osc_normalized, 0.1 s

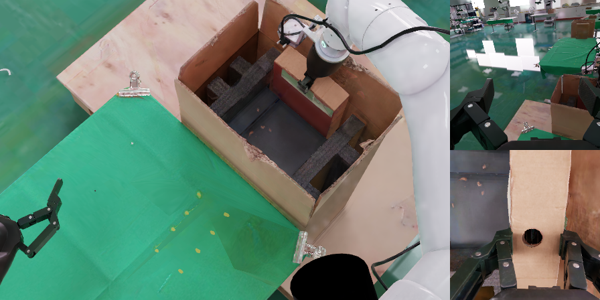R 466 -512 128, 17 -9 -98, 4 -99 10, 46. L 537 82 555, 46 -89 -4, -88 -46 -11, 96. Camera 96 113 1464, 27 -26 -93, -69 -72 0

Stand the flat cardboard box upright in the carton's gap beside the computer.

[0.000, 0.000, 0.003, 0.000, 0.000, 0.000, 0.97, 0.000, 0.000, 0.000, 0.000, 0.000, 0.000, -1.00]
